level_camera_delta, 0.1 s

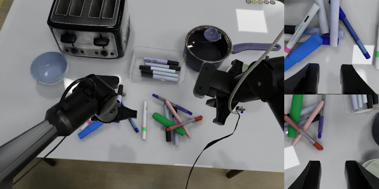R 188 496 226, -12 96 27, 36 -21 91, 26. L -93 588 198, -1 99 13, 99 3 -10, 22. Camera 692, 0 91 42, 100 0 0

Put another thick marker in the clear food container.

R521515485496504494501 L506501494499500502501
